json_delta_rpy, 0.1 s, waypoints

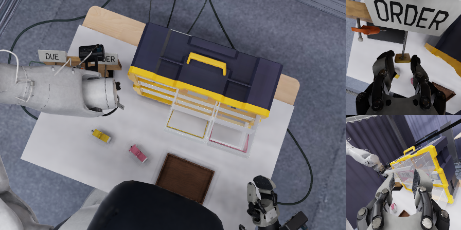R 272 -213 298, 72 59 36, 69 -55 -47, 37. L 391 282 168, 28 18 -94, 47 -88 -2, 31. Camera 204 -8 1376, 14 5 -99, 36 -93 0

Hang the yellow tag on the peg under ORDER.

{"right": {"position": {"x": 0.3, "y": 0.6, "z": 0.7}, "rotation": {"roll": 0.3, "pitch": 0.4, "yaw": 0.2}}, "left": {"position": {"x": 16.0, "y": 5.7, "z": 0.3}, "rotation": {"roll": 0.2, "pitch": -0.1, "yaw": 0.0}, "grip": 0.00}}
